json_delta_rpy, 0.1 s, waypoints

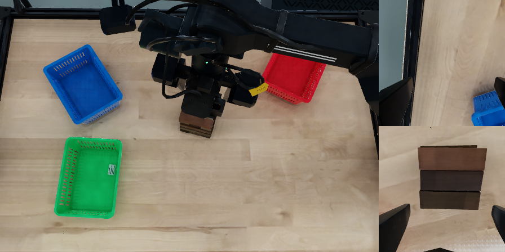R 131 -31 110, 0 0 -100, 29 96 0, 79. L 313 145 112, 1 -2 -100, -98 -18 -1, 79. Camera -118 16 708, 29 -3 -96, -1 -100 3

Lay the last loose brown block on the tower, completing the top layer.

{"right": {"position": {"x": 15.5, "y": -10.7, "z": 1.1}, "rotation": {"roll": -0.3, "pitch": 0.2, "yaw": -0.6}, "grip": 1.00}, "left": {"rotation": {"roll": 0.3, "pitch": 0.0, "yaw": 0.4}, "grip": 1.00}}
